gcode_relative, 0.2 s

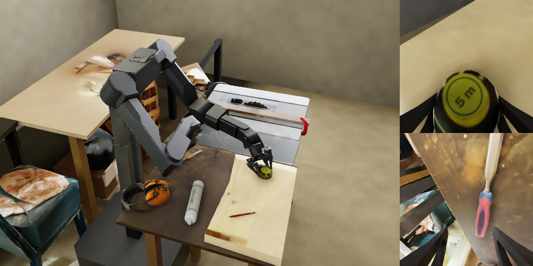R 199 -18 96, -39 1 -92, 86 -36 -36, 57. L 620 3 46, 55 -42 -72, -60 -80 0, 66. Camera 832 -1461 1262, -29 77 -56, 94 35 0

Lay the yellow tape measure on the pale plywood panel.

T1 G91 G1 X-1.5 Y-1.4 Z-0.6 A0.1 B0.0 C-0.1 S57.7
T2 G91 G1 X0.0 Y0.0 Z0.0 A0.0 B0.0 C0.0 S25.7
